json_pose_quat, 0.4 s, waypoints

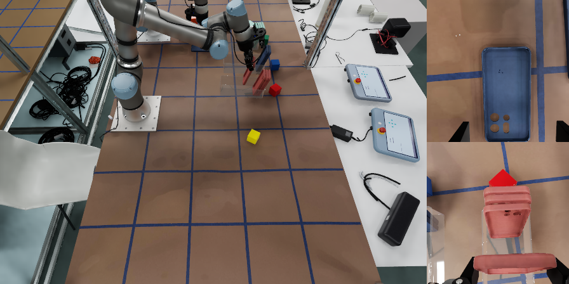R 625 -214 199, 34 -4 -94, -10 -99 0, 73. L 360 183 85, 1 0 -100, 5 100 0, 88. Camera 431 -1136 1006, -1 50 -87, 100 -1 -1
{"right": {"position": [0.625, -0.214, 0.199], "rotation": [0.010, 0.984, -0.050, 0.171], "gripper": 0.073}, "left": {"position": [0.360, 0.183, 0.085], "rotation": [0.003, 0.026, 1.000, -0.002], "gripper": 0.088}}

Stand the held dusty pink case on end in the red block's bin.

{"right": {"position": [0.673, -0.220, 0.133], "rotation": [0.010, 0.983, -0.054, 0.175], "gripper": 0.050}, "left": {"position": [0.334, 0.184, 0.017], "rotation": [0.001, 0.027, 1.000, -0.001]}}
